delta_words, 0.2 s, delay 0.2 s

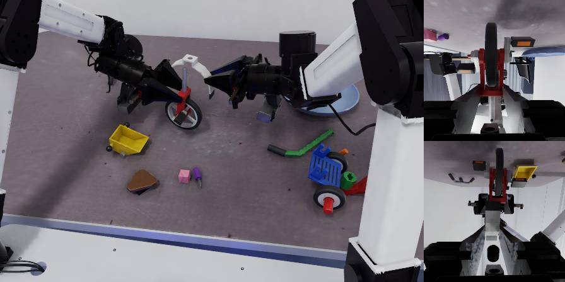R -5 389 638, -91 18 37, -37 1 -93, 21. L -70 438 652, 90 26 -34, 35 0 93, 35. Camera 550, -1 66 75, 100 1 0

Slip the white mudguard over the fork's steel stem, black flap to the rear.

R left 10 down 3 near 5 tipaway 2 ccw 2 tipleft 1 close 13 L right 0 close 14
